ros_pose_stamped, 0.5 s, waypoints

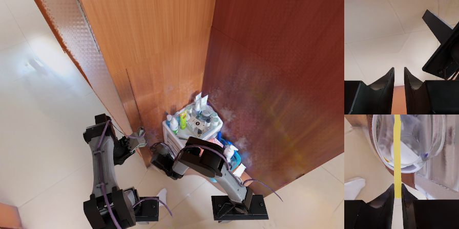R 241 81 127, 63 20 -75, 54 -80 24, 10. L 159 271 382, 10 -23 -97, -89 -46 2, 13. Camera -146 43 1160, 57 1 -82, -1 -100 -2
right_pose: {position: {x: 0.2407, y: 0.0805, z: 0.1273}, orientation: {x: 0.882, y: 0.313, z: 0.352, w: 0.012}}
right_gripper: {position: 0.0096}
left_pose: {position: {x: 0.1586, y: 0.2708, z: 0.3825}, orientation: {x: 0.848, y: -0.515, z: 0.104, w: 0.072}}
left_gripper: {position: 0.0134}

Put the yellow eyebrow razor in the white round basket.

right_pose: {position: {x: 0.2452, y: 0.0852, z: 0.1284}, orientation: {x: 0.882, y: 0.307, z: 0.357, w: 0.007}}
right_gripper: {position: 0.0000}
left_pose: {position: {x: 0.1585, y: 0.2708, z: 0.3822}, orientation: {x: 0.847, y: -0.516, z: 0.103, w: 0.072}}
left_gripper: {position: 0.0123}
